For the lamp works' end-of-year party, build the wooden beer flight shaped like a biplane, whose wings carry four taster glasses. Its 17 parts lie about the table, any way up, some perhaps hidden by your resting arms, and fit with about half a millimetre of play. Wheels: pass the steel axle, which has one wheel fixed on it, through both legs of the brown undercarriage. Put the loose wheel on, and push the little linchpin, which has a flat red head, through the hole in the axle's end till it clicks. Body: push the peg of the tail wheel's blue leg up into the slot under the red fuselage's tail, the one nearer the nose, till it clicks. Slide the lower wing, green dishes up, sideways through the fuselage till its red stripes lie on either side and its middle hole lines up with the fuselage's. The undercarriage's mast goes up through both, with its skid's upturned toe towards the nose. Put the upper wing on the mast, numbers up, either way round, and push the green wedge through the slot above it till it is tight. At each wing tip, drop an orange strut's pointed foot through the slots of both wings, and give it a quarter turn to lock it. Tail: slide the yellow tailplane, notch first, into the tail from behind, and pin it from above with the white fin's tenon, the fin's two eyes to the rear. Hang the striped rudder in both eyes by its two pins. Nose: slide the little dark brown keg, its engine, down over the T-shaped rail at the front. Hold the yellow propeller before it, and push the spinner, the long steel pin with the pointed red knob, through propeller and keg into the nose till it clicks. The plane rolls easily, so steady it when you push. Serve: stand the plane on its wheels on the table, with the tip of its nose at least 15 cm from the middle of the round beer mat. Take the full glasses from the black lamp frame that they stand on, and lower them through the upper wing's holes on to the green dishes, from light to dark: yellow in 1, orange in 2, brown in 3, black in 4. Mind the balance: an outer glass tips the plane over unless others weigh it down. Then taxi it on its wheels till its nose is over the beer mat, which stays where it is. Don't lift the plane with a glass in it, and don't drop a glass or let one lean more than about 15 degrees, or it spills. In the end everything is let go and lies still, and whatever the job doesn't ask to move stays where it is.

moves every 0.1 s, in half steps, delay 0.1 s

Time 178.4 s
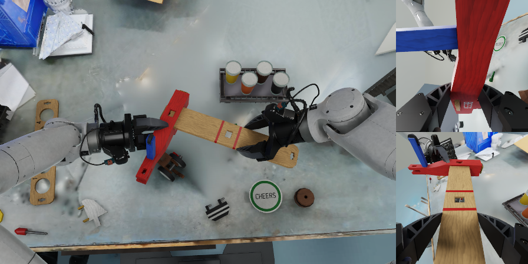C570 R528698318427568507534528590070e596606254 L482697325598513515491596475046e404626268

R494500506
R494500506
R494500506
R496500506500498500490
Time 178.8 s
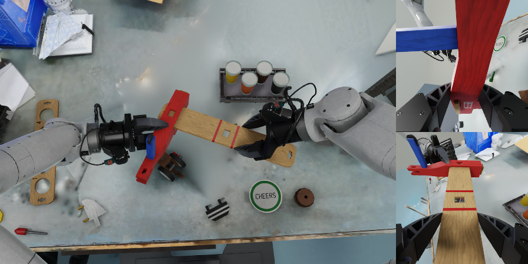C570 R527698318427568507534528590070e595606255 L482697325598513515491596475046e404626268

R496500506
R494500506
R494500504
R494500504
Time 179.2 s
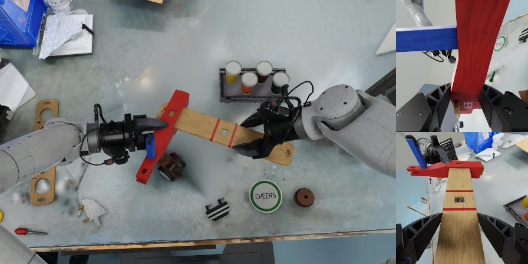C570 R526698319427568506534528590070e595606256 L482697325598513515491596475046e404626268

R494500504
R494500504
R496500504
hold
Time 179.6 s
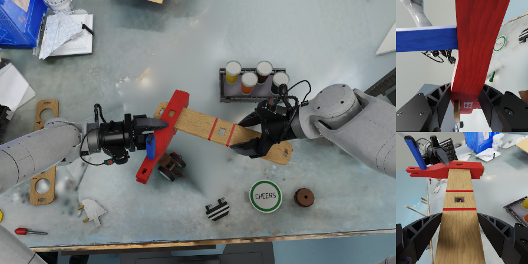C570 R524698320427568506534528590070e594606257 L482697325598513515491596475046e404626268

hold
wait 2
R490500505
R479500509
R473500510
